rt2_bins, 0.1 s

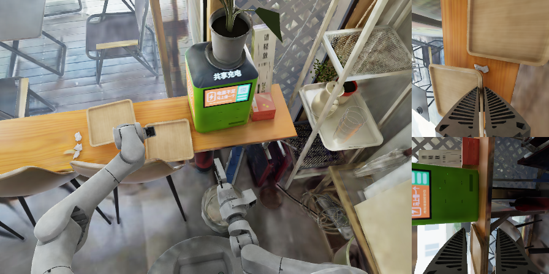R 508 -121 51, 95 8 -29, -29 -2 -96, 66. L 680 221 95, 48 19 -86, -86 -8 -50, 9. Camera 47 7 1182, 47 -8 -88, -17 -99 0

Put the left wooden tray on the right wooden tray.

0 128 128 128 128 128 128 111 126 110 128 127 127 125 255
